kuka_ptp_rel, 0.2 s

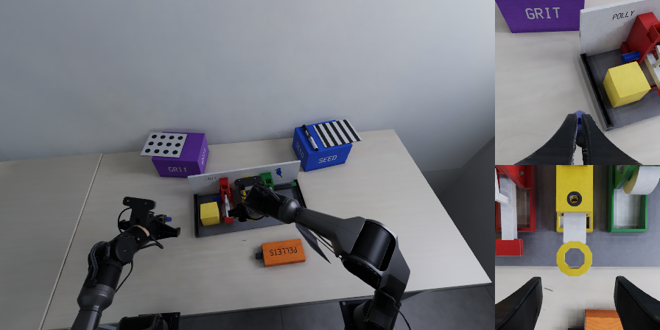R joints 51 109 -85 -14 59 51, 304 -2 136, 32 3 -95, 11 -99 1, 57. L joints 2 55 -35 -20 33 28, 265 271 206, 69 -15 -70, -21 -98 0, 5. Camera -77 17 874, 62 -1 -79, -6 -100 -3

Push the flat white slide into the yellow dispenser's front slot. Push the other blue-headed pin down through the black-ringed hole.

R: PTP_REL {A1 -0.04, A2 -0.15, A3 0.12, A4 0.00, A5 0.00, A6 -0.03}
R: GRIP(58.5)
L: GRIP(0.0)
